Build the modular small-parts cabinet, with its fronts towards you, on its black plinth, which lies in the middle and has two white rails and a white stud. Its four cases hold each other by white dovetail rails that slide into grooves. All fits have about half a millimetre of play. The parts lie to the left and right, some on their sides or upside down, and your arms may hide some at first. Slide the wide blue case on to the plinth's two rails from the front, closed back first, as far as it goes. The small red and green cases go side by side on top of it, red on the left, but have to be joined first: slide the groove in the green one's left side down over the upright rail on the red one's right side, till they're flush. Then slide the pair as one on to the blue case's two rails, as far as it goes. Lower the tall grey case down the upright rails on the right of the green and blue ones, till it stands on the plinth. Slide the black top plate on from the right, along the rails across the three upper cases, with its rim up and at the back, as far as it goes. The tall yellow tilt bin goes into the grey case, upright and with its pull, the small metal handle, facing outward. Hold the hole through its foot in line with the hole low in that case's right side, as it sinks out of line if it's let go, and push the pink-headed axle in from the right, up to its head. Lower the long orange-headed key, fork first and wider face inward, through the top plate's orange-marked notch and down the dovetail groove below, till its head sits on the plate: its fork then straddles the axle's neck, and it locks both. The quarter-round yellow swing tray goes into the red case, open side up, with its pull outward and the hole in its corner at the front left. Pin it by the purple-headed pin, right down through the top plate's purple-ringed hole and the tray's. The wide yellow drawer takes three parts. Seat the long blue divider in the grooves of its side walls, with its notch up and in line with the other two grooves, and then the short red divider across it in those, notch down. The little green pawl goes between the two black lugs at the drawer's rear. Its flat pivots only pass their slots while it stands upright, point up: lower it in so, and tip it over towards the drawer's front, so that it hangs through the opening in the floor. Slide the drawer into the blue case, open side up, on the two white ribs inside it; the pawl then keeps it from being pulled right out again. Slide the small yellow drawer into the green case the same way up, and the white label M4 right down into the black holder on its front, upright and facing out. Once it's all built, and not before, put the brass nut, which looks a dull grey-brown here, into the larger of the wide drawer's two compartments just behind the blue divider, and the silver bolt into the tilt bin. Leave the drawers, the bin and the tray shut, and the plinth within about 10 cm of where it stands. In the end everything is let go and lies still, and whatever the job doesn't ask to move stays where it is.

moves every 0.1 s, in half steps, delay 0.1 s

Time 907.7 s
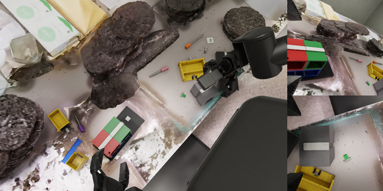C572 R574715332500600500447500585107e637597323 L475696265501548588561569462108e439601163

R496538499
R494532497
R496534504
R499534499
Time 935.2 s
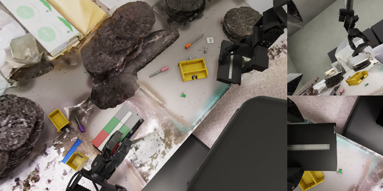C572 R586695343484598485405489530088e637563323 L489677280556491582464586535102e437612185

R467426493494510509490e498448482
R480450497497506506490e496464490
R477456492494508506490
R467446482489514509490
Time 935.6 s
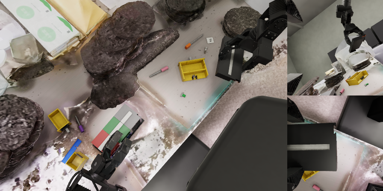C572 R581684340478596482408487538088e638556320 L489677280556491582464586535102e437612185

R460436484490514510490
R473458493496508507490
R463470486490512507490
R446468475480520512490
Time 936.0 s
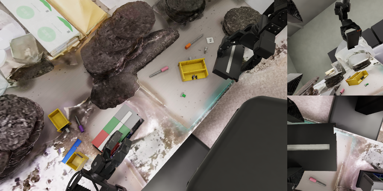C572 R575676337472593477414486548088e638553318 L489677280556491582464586535102e437612185

R456474482487514510490
R454488481486516509490
R439494471478522512490
R432496464472522512490
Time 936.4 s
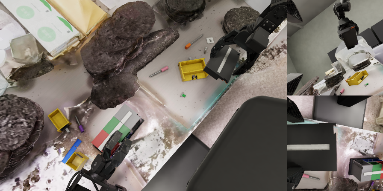C572 R564672332461587470423487562088e638555319 L489677280556491582464586535102e437612185

R434498461470522510490
R434498461469520509490
R434498461468520508490
R434498464469520509490
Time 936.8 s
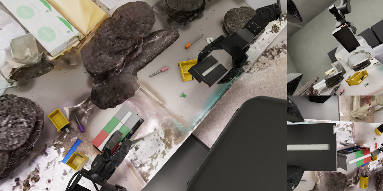C572 R551672324450576458435499576088e637563323 L489677280556491582464586535102e437612185

R433496466469518509490
R434498464468518508490
R434498464469520506490
R436496466468520508490
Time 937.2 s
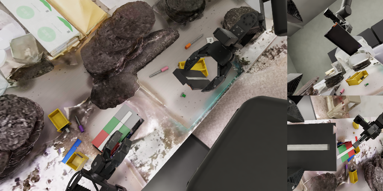C572 R538672317440563450447515583088e635572327 L489677280556491582464586535102e437612185

R436496463468518508490
R434498464466518506490
R434498464466518506490
R436498466466516506490
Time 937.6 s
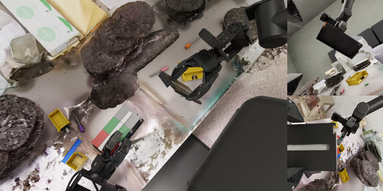C572 R524671309430546446457534584088e632583331 L489677280556491582464586535102e437612185

R436498466466514506490
R433498466463512506490
R434498464462510505490
R436500466462508505490
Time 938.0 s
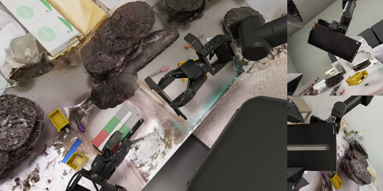C572 R511671301424529442464554576088e626596333 L489677280556491582464586535102e437612185

R436500466462506505490
R436502466463504503490
R434502467463504503490
R439502471465504505490e460574484
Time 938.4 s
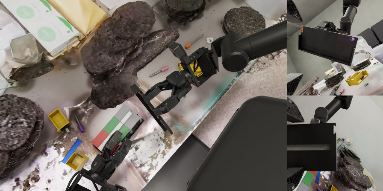C572 R499672294421511440465573559088e619610332 L489677280556491582464586535102e437612185

R449500475470502505490e466564481
R457500484476502502490
R473498493487502502490
R477496495492502503490
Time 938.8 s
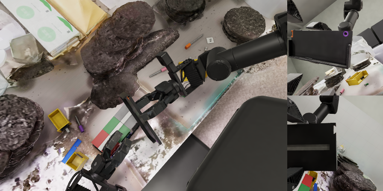C572 R491673289421500439465582546088e612620330 L489677280556491582464586535102e437612185

R476494496489502503490
R477496495487502502490
R480498497490502502490
R483496497492502503490
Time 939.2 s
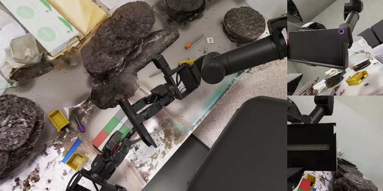C572 R487673287420495440465585540088e609624328 L489677280556491582464586535102e437612185

R483496497492500503490
R484498496493500502490
R483498497493502502490
R487496502
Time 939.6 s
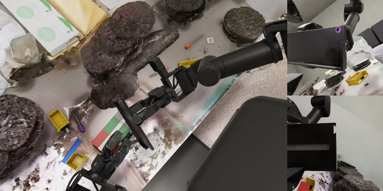C572 R485673286420491441464587535088e607626327 L489677280556491582464586535102e437612185

R494496503
R496496504
R496496504
R497496503
R497496503
R496496504
R496496504
R496496504
R496496504
R496496504
R497496503
R500498503
R500498503
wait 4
L510500510499500499500
L519500518
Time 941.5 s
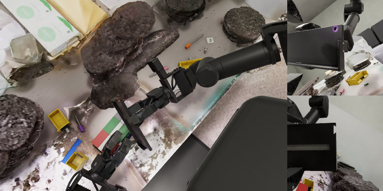C572 R484673286420490441464587534088e606627327 L489678280556491582463587534102e437612186

L522496521500502497500
L516496515
L512498514
L512498514
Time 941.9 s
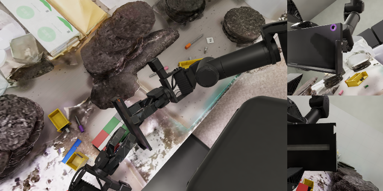C572 R484673286420490441464587534088e606627327 L492677283557491582465587534102e438613188

L512498514
L510498513
L510498513
L507498510
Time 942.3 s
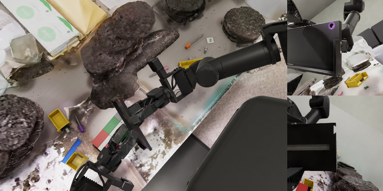C572 R484673286420490441464587534088e606627327 L494677286557491582465587534102e438613189

L504498504499500499460
L503498500499500499460
L503498500500500500460
L500500500500500500460
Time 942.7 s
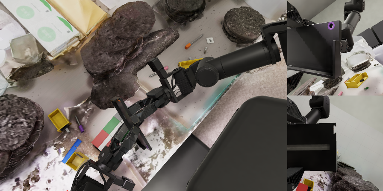C572 R484673286420490441464587534088e606627327 L494677286557491582465587534088e438613190

L500500500500500500460
L500500500500500500460
hold
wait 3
R500500500500500500515
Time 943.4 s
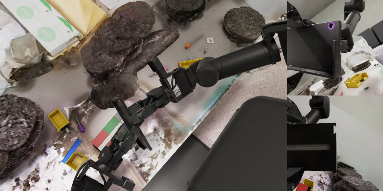C572 R484673286420490441464587534088e606627327 L494677286557491582465587534088e438613190

R500500500500500500515
R500500500500500500513
R501502499500500500506
hold
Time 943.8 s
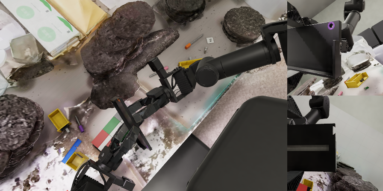C572 R484672286420490441464586535102e606627327 L494677286556491582465587533088e438613190

hold
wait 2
R506504503
R513504507
R514506511
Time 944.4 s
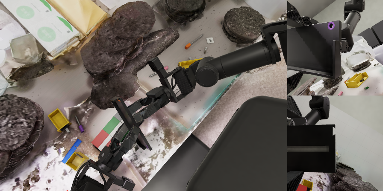C572 R485672287420489441463586534102e607627327 L494677286556491582465587533088e438613190

R514506511
R514506511
R514506511
R513506513
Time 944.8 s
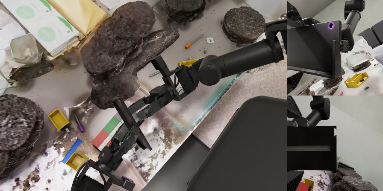C572 R487673288420489441463586534102e608626327 L494677286556491582465587533088e438613190

R510504510
R504504507
R501502504
hold
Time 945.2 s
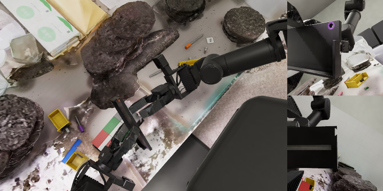C572 R489673290420490441463586535102e611624327 L494677286556491582465587534088e438613190

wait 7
R518518495507510490500
R537534491514520480500
R549540481512524476500
R549540475511524477500
R550540474511522477500 L504498513496502516490
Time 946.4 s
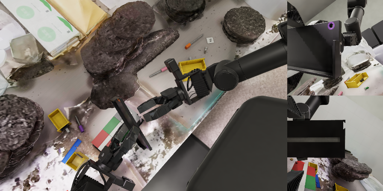C572 R496681289410508456484586549102e619619326 L494677286556491582465587534088e437612190

R551538477512522476500 L509494525493502530490
R549538478512524476500 L508484535493502535490
R548538477511524477500 L509486534493504535490
R549540475511524477505 L510486532493506535490
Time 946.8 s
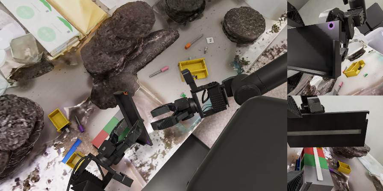C572 R505689287407528475509580559102e626616323 L496677292557511581445578529088e435605193

R548538477512524476505 L513488532493506535490
R548538474511524477505 L512490534493508535490
R545536474511524480500 L510492532492508534490
R528522480504514487500 L510492532491510536490
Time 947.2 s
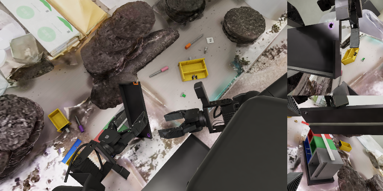C572 R514698285411545497533569564107e630618319 L498677299556531577428564527088e433596199

R510506484 L513492532492512537490
R499498496 L513492535493512535490e502454547
L512494534492512534490e505454549
L512490537493514533490
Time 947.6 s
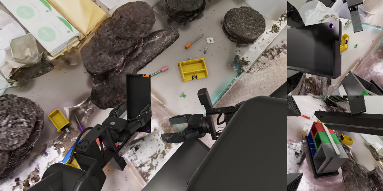C572 R515699284412547498535569563107e630619317 L500678304551551569416545529088e433586209

L511490538492516531490
L511492538491516533490
L506492540492516534490
L509498539491518533490
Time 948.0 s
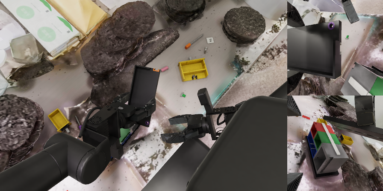C572 R515698283411546498535570563107e630619317 L503677310545567559411528536088e438576223

L506506540489518531490
L505518541489520531490
L505530541489520531490e546502567
L506546537491518527490e541530559
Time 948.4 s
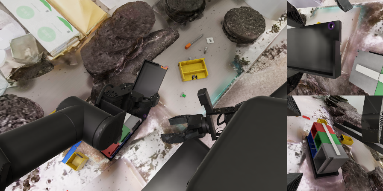C572 R515698283411546498535570563107e630619317 L504682316535582545413511547088e447570238

L510558535490516521490
L512552525492514517490
L506554523493512516490e530554532
L500558520492510514490e513588513
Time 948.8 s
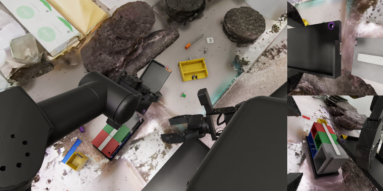C572 R515698283411546498535570563107e630619317 L504694321527589536418502557088e455578247

L510552518493508507490
L519538518496506504490
L511526511
L510520504500500500490
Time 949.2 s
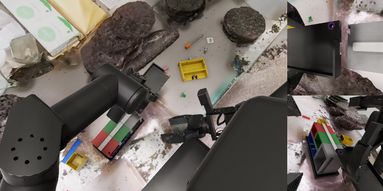C572 R515698283411546498535570563107e630619317 L505703324524592531421500561088e457592249

L500518500
L497518497499502501490e500532492
L496516499e500534489
L500514500
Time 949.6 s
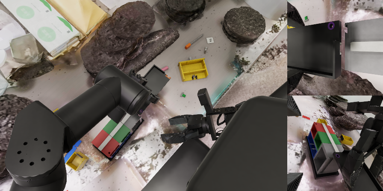C572 R515698283411546498535570563107e630619317 L505706323523593530422499562088e458597248

L500512500
L496512501500500503490
L496512499
L499508499e500522492
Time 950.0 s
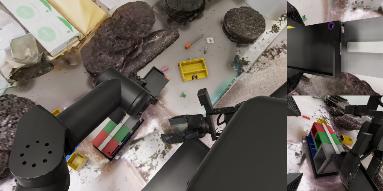C572 R515698283411546498535570563107e630619317 L505709323523593530422499562088e458600247

L499504501e498520490
hold
L503496503
L500498503
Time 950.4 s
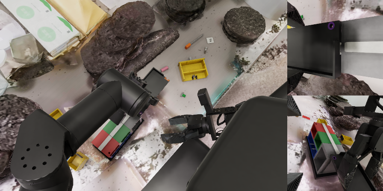C572 R515698283411546498535570563107e630619317 L504710322522593530422499562088e458603246

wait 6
L501502501
L501504499
L503506497
L501508496
L501506496e501518493
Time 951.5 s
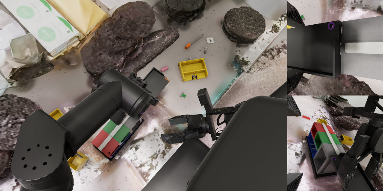C572 R515698283411546498535570563107e630619317 L505710322522593530422499562088e458603246

L500504497e501516493
L506500497
L506500497
hold
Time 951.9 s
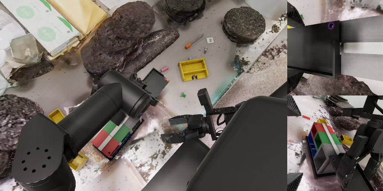C572 R515698283411546498535570563107e630619317 L505711322522593530421498562088e458605245

hold
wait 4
L499500499499502499504
L500500497
L496500499
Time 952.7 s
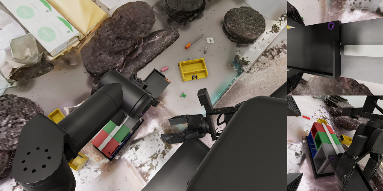C572 R515698283411546498535570563107e630619317 L506711322524593529422500563088e458605245

L494500497
L494500497e496516487
L494502497e496520487
L501502496
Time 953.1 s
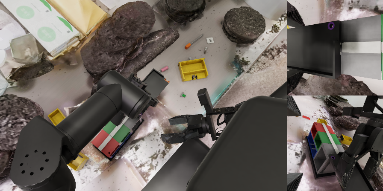C572 R515698283411546498535570563107e630619317 L504711321523593529422499563088e458606244

L501500496
L497500497
L497500497
L494500494
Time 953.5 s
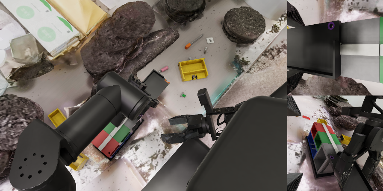C572 R515698283411546498535570563107e630619317 L504711320523593529422500563088e457608243

L491500492e491514483
L487500487e490516482
L491502486
L490500487
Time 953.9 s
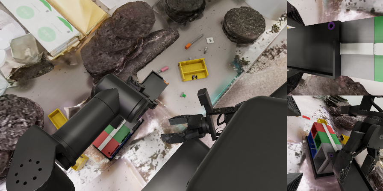C572 R515698283411546498535570563107e630619317 L502711318523593529422499563088e455609240

L493500490
L494500494
hold
hold
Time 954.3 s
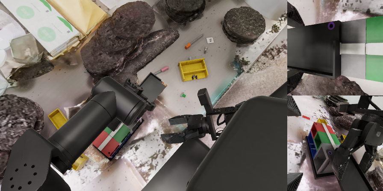C572 R515698283411546498535570563107e630619317 L501711317523593529422500562088e454609239

hold
L497500494500500500506
L494500492
L486502483
L481502476
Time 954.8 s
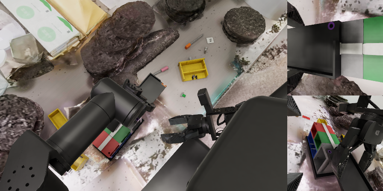C572 R515698283411546498535570563107e630619317 L500710316523593530422500563088e452609237

L478502473
L480500475
L480500475
L478500473
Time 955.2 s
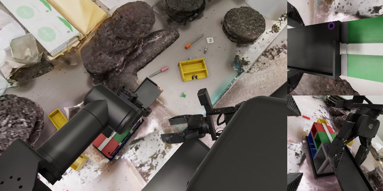C572 R515698283411546498535570563107e630619317 L496710311523593529422500563088e449608233

L478502473e484506471
L480502475e485506472
L480500475
L480500475
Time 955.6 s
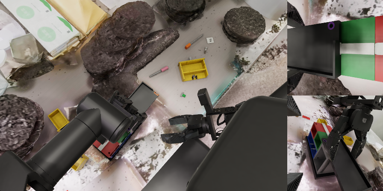C572 R515698283411546498535570563107e630619317 L492711306523593529422499562088e445608227

L477500469
L474500466
L473500465
L473500465
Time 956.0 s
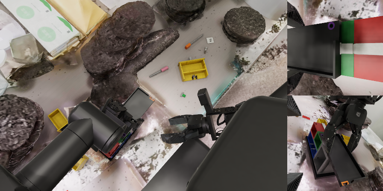C572 R515698283411546498535570563107e630619317 L487711299523593529422500562088e441607221

L473500465
L471500464
L471500464
L473500465
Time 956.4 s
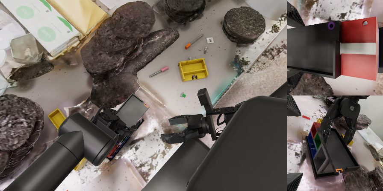C572 R515698283411546498535570563107e630619317 L482710293523593530422499563088e438605214

L481502476
L481502482
L484500485
L481500482
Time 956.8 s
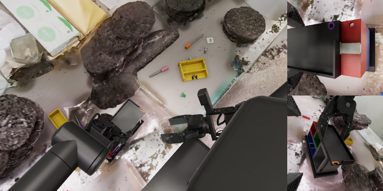C572 R515698283411546498535570563107e630619317 L478711288523593529422500563088e436604210

L486500486
L491500492
L493500493
L491500492
